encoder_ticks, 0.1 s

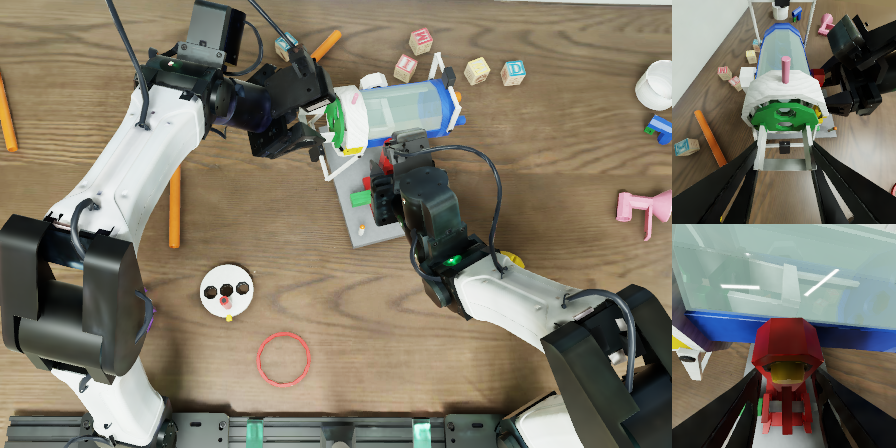R joints 29 94 35 29 12 7, 387 -74 100, 84 23 -50, 27 -96 0, 49. L joints -13 109 87 -41 42 53, 411 42 173, 18 -72 -67, -97 -24 0, 50. Camera 40 33 856, 32 -3 -95, 0 -100 4
2377,3116,2441,2379,2181,2133,49,1900,3289,3040,1578,2522,2653,50

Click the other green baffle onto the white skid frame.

2377,3116,2441,2379,2181,2133,8,1900,3289,3040,1578,2522,2653,8
